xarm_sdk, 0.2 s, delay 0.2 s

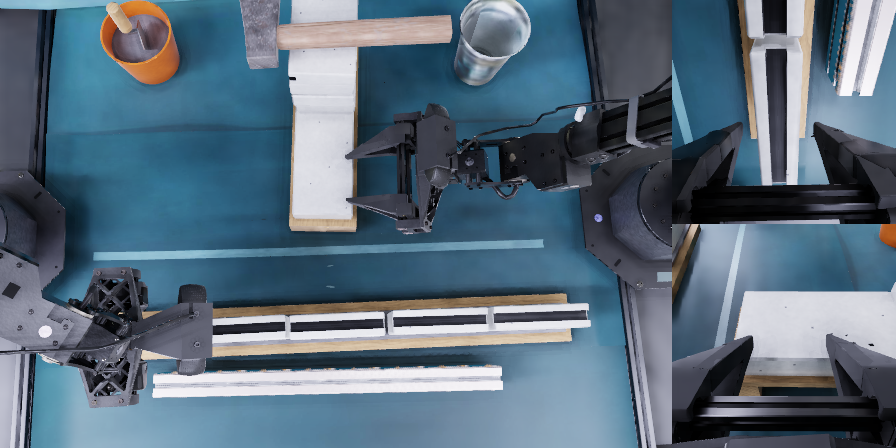R 57 -43 89, 4 94 -34, 100 -4 -1, 54. L -137 240 96, -1 2 -100, -100 -1 1, 53. Camera -156 -11 847, 20 -1 -98, -4 -100 0
right.set_servo_cartesian([57.4, -43.1, 89.2, -179.1, -69.9, 86.7])
right.set_gripper_position(682)
left.set_servo_cartesian([-137.2, 240.1, 95.7, 179.6, 1.3, -89.4])
left.set_gripper_position(672)

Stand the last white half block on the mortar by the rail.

right.set_servo_cartesian([57.2, -43.0, 89.2, -178.9, -69.9, 86.5])
right.set_gripper_position(686)
left.set_servo_cartesian([-135.9, 240.3, 118.9, 179.7, 1.4, -89.4])
left.set_gripper_position(681)
